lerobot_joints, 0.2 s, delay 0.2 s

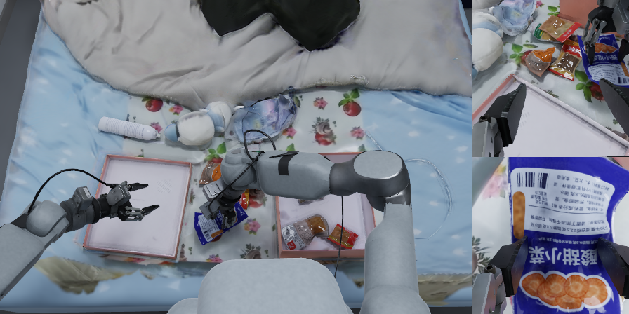R joints 10 77 -80 77 22 -26 -51, 374 91 87, -14 21 -97, 86 52 -1, 63. L joints -23 -2 92 -102 -56 -7 33, 400 269 242, 39 -67 -63, -87 -50 0, 65. Camera 27 32 1365, 40 0 -92, -1 -100 -1
{"right_j1.pos": 10.0, "right_j2.pos": 77.3, "right_j3.pos": -79.7, "right_j4.pos": 77.2, "right_j5.pos": 21.6, "right_j6.pos": -26.0, "right_j7.pos": -50.9, "right_grip.pos": 63, "left_j1.pos": -23.0, "left_j2.pos": -2.2, "left_j3.pos": 92.2, "left_j4.pos": -102.3, "left_j5.pos": -55.8, "left_j6.pos": -7.5, "left_j7.pos": 33.5, "left_grip.pos": 65}

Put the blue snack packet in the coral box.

{"right_j1.pos": 17.1, "right_j2.pos": 60.7, "right_j3.pos": -78.4, "right_j4.pos": 94.6, "right_j5.pos": 39.4, "right_j6.pos": -41.8, "right_j7.pos": -37.2, "right_grip.pos": 58, "left_j1.pos": -23.0, "left_j2.pos": -2.2, "left_j3.pos": 92.2, "left_j4.pos": -102.3, "left_j5.pos": -55.8, "left_j6.pos": -7.5, "left_j7.pos": 33.5, "left_grip.pos": 65}
